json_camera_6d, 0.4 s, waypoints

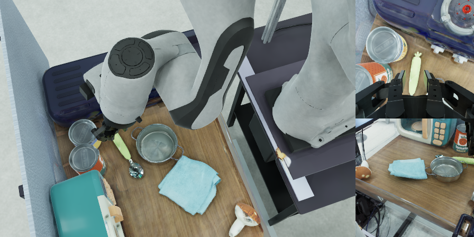R -142 27 838, -22 36 90, 73 -55 40, 32. Camera 847, 0 -41 -91
{"arm": {"position": [-0.142, 0.027, 0.838], "rotation": [-0.643, -0.752, 0.145, 0.733, -0.549, 0.402], "gripper": 0.032}}

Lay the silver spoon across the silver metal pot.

{"arm": {"position": [-0.153, 0.040, 0.880], "rotation": [-0.633, -0.763, 0.132, 0.735, -0.537, 0.414], "gripper": 0.033}}
